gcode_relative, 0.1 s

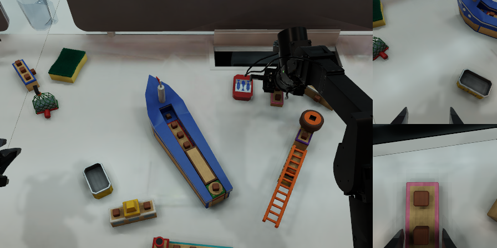R 602 -236 32, 49 -5 -87, -10 -99 0, 33. L 305 322 188, 67 -37 -64, -48 -88 0, 35. Camera -3 -8 719, 57 2 -82, 3 -100 0

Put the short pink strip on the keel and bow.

T1 G91 G1 X0.0 Y0.0 Z0.0 A0.0 B0.0 C0.0 S32.9
T2 G91 G1 X0.0 Y0.0 Z0.0 A0.0 B0.0 C0.0 S36.2
